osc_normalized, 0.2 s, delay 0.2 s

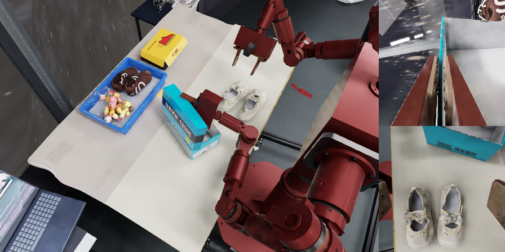R 399 -173 253, 4 55 -83, 100 -7 0, 74. L 530 59 225, 100 2 9, 8 20 -98, 3. Camera 159 593 1062, 29 -44 -85, -84 -54 -1

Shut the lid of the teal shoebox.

[0.000, 0.000, 0.000, 0.000, 0.000, 0.000, -1.00, -0.013, -0.026, -0.017, 0.054, -0.023, 0.000, 1.00]
